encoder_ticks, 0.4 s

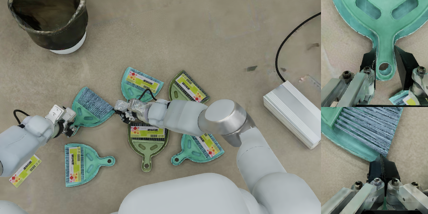R joints -15 90 -91 34 72 4 -4, 487 130 11, 38 58 -71, 85 -52 3, 0. L joints 1 -45 90 -65 -67 14 11, 449 293 41, 23 -24 -94, -76 -65 -3, 22. Camera 88 22 1473, 25 -5 -97, -20 -98 0
1880,3069,1017,2437,2869,2093,1999,0,2062,1542,3071,1309,1285,2202,2172,22

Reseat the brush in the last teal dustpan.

1880,3069,1017,2437,2869,2093,1999,0,2064,1524,3073,1328,1278,2225,2172,36
